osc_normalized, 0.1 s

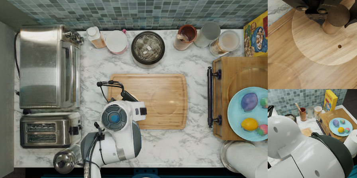R 452 98 173, 1 0 -100, 65 76 1, 31. Camera 507 22 1051, 4 4 -100, -1 -100 -4

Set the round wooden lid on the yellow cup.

[0.000, 0.000, 0.000, 0.000, 0.000, 0.000, 1.00]
